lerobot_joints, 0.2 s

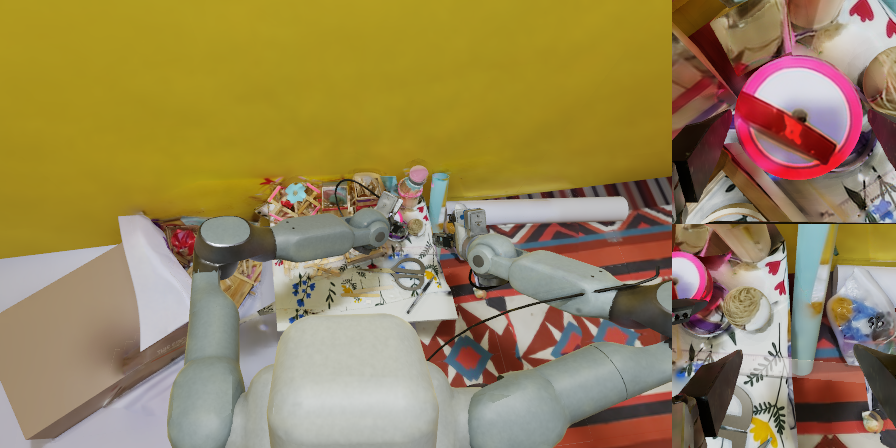R joints 40 21 -106 116 113 -13 34, 474 -292 133, 52 7 -85, 12 -99 0, 75. L joints -9 -82 76 -74 -112 24 -41, 557 -147 47, 45 -28 -85, -54 -84 0, 85. Camera 9 9 1287, 40 1 -92, -2 -100 -2
{"right_j1.pos": 40.1, "right_j2.pos": 20.5, "right_j3.pos": -105.8, "right_j4.pos": 116.2, "right_j5.pos": 113.2, "right_j6.pos": -13.4, "right_j7.pos": 34.2, "right_grip.pos": 74, "left_j1.pos": -8.6, "left_j2.pos": -82.3, "left_j3.pos": 76.2, "left_j4.pos": -74.5, "left_j5.pos": -111.7, "left_j6.pos": 23.6, "left_j7.pos": -40.7, "left_grip.pos": 84}

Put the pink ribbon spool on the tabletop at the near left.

{"right_j1.pos": 40.1, "right_j2.pos": 20.5, "right_j3.pos": -105.8, "right_j4.pos": 116.2, "right_j5.pos": 113.2, "right_j6.pos": -13.4, "right_j7.pos": 34.2, "right_grip.pos": 75, "left_j1.pos": -8.5, "left_j2.pos": -82.5, "left_j3.pos": 76.3, "left_j4.pos": -73.9, "left_j5.pos": -111.5, "left_j6.pos": 23.6, "left_j7.pos": -40.4, "left_grip.pos": 44}
